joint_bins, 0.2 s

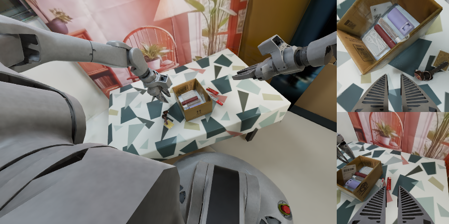R joints -5 -48 -49 -105 48 -49 23, 605 2 173, 39 66 -64, 86 -51 0, 30. L joints -72 69 156 -105 -24 15 -34, 503 355 65, 24 -14 -96, -97 2 -25, 34. Base. Head 25 54. Camera 29 48 643, 51 36 -78, 32 -92 -22

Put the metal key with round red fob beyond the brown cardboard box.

128 128 128 128 128 128 128 63 113 138 140 106 91 166 158 73 128 128 128 128 128
